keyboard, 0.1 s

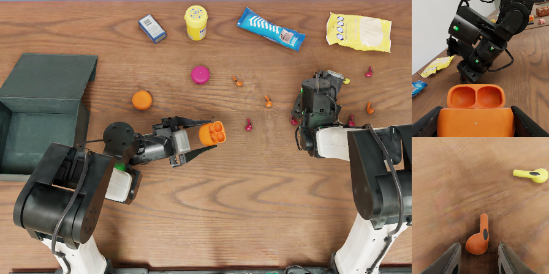R 289 891 416, 30 65 70, 93 -2 -38, 29. L 9 760 268, 97 1 24, 23 25 -94, 49. Camera 906, 1 94 33, 100 -1 0

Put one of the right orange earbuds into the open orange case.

R> d1 f2 w1 L> x11
